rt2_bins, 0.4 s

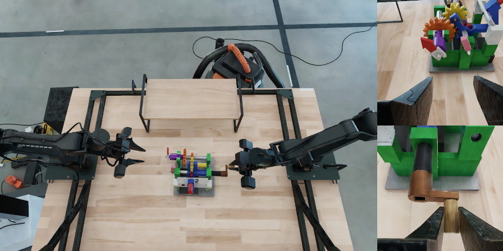R -27 -164 85, 4 71 -71, 100 -5 0, 13. L 0 190 149, -3 -87 -50, -100 4 0, 39. Camera -295 -10 1042, 43 2 -90, 0 -100 -2

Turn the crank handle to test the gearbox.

0 126 128 138 128 128 128 246 128 128 128 128 128 128 126
